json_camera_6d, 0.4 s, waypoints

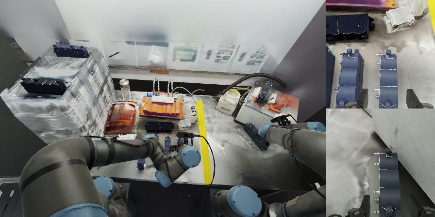R 646 160 992, -21 18 96, 93 -26 25, 55. L 104 226 884, 0 11 99, 100 6 -1, 55. Camera 947, 3 -63 -77
{"right": {"position": [0.646, 0.160, 0.992], "rotation": [-0.293, -0.949, 0.116, 0.933, -0.257, 0.252], "gripper": 0.055}, "left": {"position": [0.104, 0.226, 0.884], "rotation": [0.057, -0.992, 0.113, 0.998, 0.057, -0.008], "gripper": 0.055}}

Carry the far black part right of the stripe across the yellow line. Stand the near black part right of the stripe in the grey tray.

{"right": {"position": [0.646, 0.160, 0.992], "rotation": [-0.294, -0.949, 0.115, 0.933, -0.259, 0.251], "gripper": 0.055}, "left": {"position": [0.106, 0.243, 0.906], "rotation": [0.069, -0.991, 0.117, 0.998, 0.067, -0.016], "gripper": 0.055}}
